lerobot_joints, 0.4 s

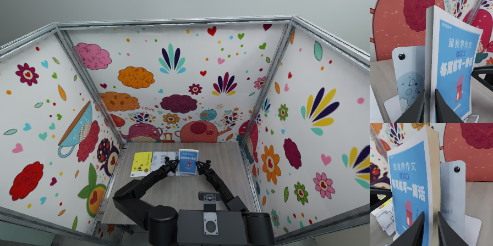R joints -15 8 31 -82 -35 9 7, 493 28 123, 76 65 -5, 60 -72 -35, 18. L joints 39 -49 -71 81 71 -15 15, 501 187 133, 71 -70 -12, -65 -71 28, 13. Camera -127 73 1254, 68 4 -73, 3 -100 -3
{"right_j1.pos": -14.9, "right_j2.pos": 7.5, "right_j3.pos": 31.5, "right_j4.pos": -82.0, "right_j5.pos": -35.0, "right_j6.pos": 8.7, "right_j7.pos": 7.3, "right_grip.pos": 18, "left_j1.pos": 38.7, "left_j2.pos": -49.2, "left_j3.pos": -70.8, "left_j4.pos": 81.1, "left_j5.pos": 71.4, "left_j6.pos": -15.3, "left_j7.pos": 15.4, "left_grip.pos": 13}

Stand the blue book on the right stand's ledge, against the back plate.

{"right_j1.pos": -14.9, "right_j2.pos": 6.6, "right_j3.pos": 31.8, "right_j4.pos": -81.1, "right_j5.pos": -35.5, "right_j6.pos": 8.9, "right_j7.pos": 7.3, "right_grip.pos": 17, "left_j1.pos": 38.4, "left_j2.pos": -47.9, "left_j3.pos": -70.8, "left_j4.pos": 79.9, "left_j5.pos": 71.7, "left_j6.pos": -16.6, "left_j7.pos": 14.8, "left_grip.pos": 12}
